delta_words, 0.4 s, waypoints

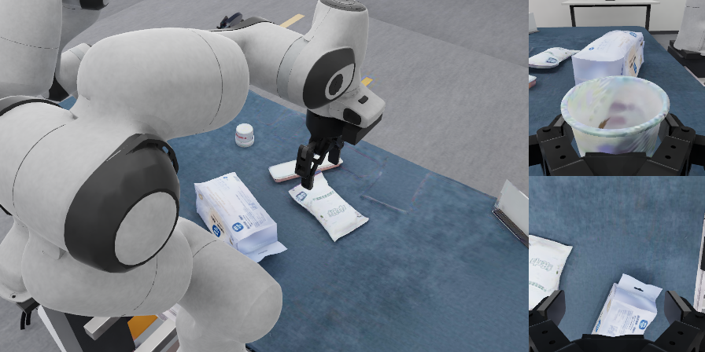R 107 658 705, -2 100 -3, -61 -4 -80, 85. L -294 854 1014, 72 27 -64, -66 0 -75, 69. Camera 963, 0 69 73, 100 0 0

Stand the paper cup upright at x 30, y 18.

L left 3 down 43 away 21 tipaway 0 open 1
